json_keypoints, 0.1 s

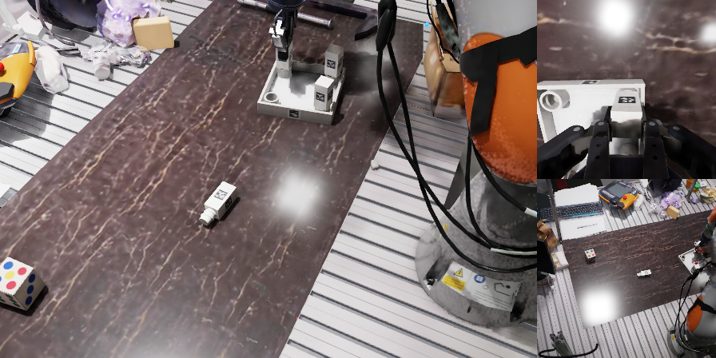R 510 -319 76, 1 1 -100, 17 -98 -1, 31. Camera 94 541 756, 31 -57 -76, -89 -45 -3
{"arm": {"points": [509.6, -320.3, 196.3, 506.0, -294.6, 76.5, 514.7, -344.3, 76.2]}}

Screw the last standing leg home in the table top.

{"arm": {"points": [509.4, -320.3, 193.6, 511.7, -310.4, 73.6, 507.4, -329.9, 73.6]}}
